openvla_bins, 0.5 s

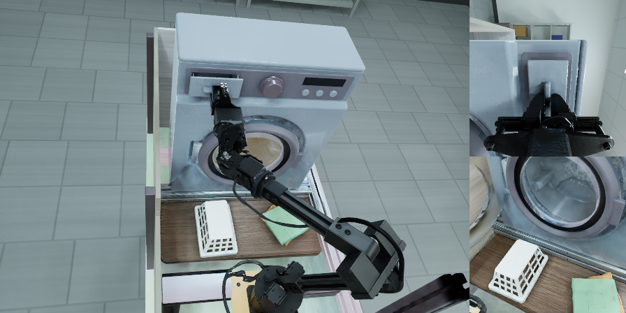R -33 -121 707, -13 -80 58, 18 -59 -78, 7. Camera 915, 18 -59 -79

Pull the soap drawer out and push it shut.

127 121 133 128 128 128 0
